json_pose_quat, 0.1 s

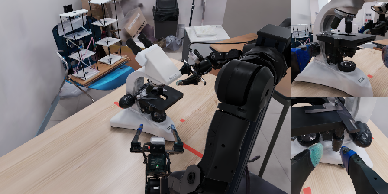R 346 -121 185, 41 86 -29, 91 -39 14, 26. L 235 144 187, 61 -71 36, -76 -65 1, 93. Camera -135 617 768, 53 -59 -61, -75 -66 0
{"right": {"position": [0.346, -0.121, 0.185], "rotation": [0.280, -0.647, -0.477, -0.525], "gripper": 0.026}, "left": {"position": [0.235, 0.144, 0.187], "rotation": [0.348, 0.514, -0.234, 0.748], "gripper": 0.093}}

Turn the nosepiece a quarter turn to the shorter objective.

{"right": {"position": [0.344, -0.103, 0.205], "rotation": [0.279, -0.590, -0.521, -0.550], "gripper": 0.027}, "left": {"position": [0.235, 0.145, 0.187], "rotation": [0.343, 0.515, -0.234, 0.750], "gripper": 0.094}}
